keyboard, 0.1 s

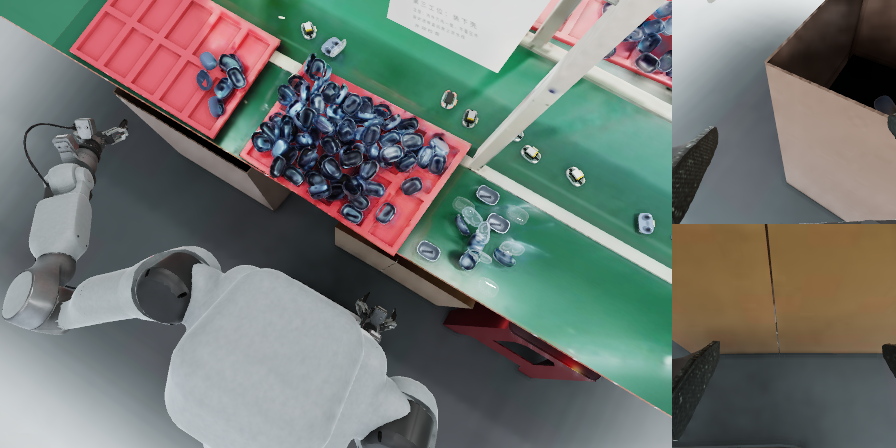R 157 1353 -19, 37 71 60, 85 0 -52, 100. L -694 1121 523, -6 59 81, 100 0 8, 100. Camera 1765, 0 98 18, 100 0 0

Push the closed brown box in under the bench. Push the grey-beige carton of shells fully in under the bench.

L> r2 s1
